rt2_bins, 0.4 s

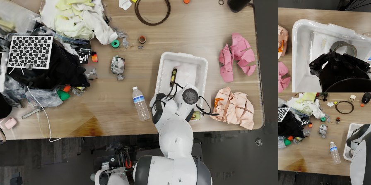R 453 -150 71, -2 0 -100, -1 100 0, 8. Camera 404 61 1352, 10 -1 -100, -9 -100 0

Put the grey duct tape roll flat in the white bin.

0 129 128 116 128 128 128 255
